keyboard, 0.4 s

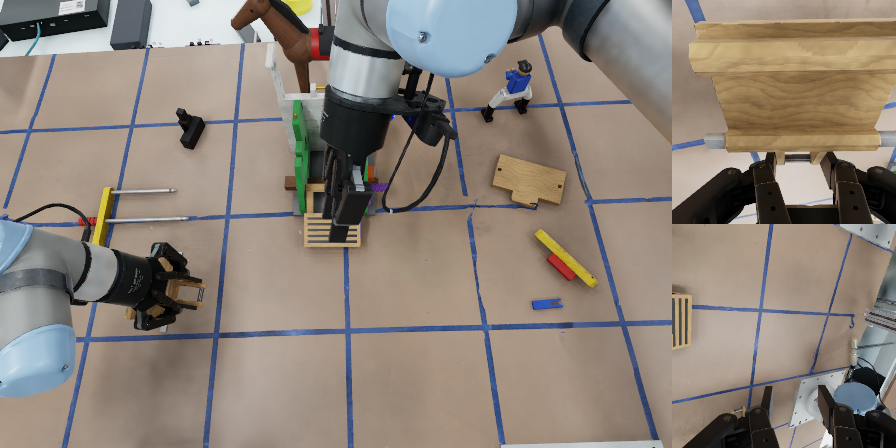R -28 499 222, -21 83 -52, 21 -48 -85, 43. L -288 715 191, 39 92 7, 11 -13 99, 41. Camera 791, -5 91 40, 100 5 0

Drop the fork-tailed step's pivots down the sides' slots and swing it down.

L> d23 r8 s3 i4 e3 j3 x40
